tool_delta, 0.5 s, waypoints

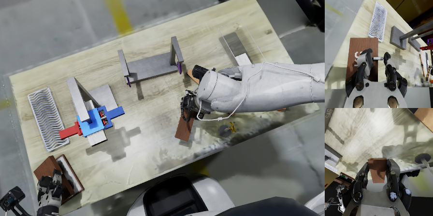R 96 817 218, -21 97 7, 93 23 -27, 49. L -349 805 -7, -21 52 83, 70 -51 49, 31. Camera 908, 0 96 26, 100 0 0

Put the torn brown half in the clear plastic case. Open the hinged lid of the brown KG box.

R559530487503500490456 L515490488487500483469
